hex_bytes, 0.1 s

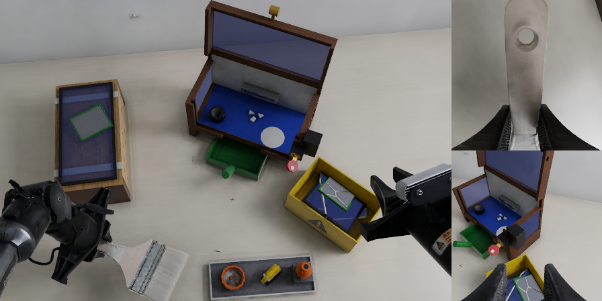R 234 676 289, -32 48 82, 93 1 36, 30. L -220 876 252, 17 98 3, 41 -10 91, 23. Camera 950, 0 89 45, 100 0 0

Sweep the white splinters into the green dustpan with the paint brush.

800800800800800800B137E28447A477984C8A7FFF
